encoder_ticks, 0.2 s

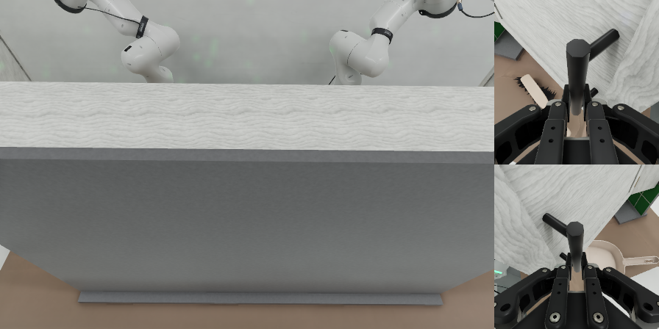R joints 52 -54 -76 -95 -4 81 -86, 380 -703 356, 25 71 -66, 94 -35 -2, 16. L joints -58 -53 80 -91 -1 77 91, 369 718 359, 24 -75 -61, -95 -32 1, 16. Camera 1055 -30 879, -60 0 -80, -1 100 1
2635,1431,1183,969,2003,2965,1071,16,1388,1446,2959,1016,2033,2921,3078,16

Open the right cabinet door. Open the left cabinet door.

2618,1420,1198,941,2014,2980,1067,0,1399,1461,2951,1005,2043,2945,3074,0
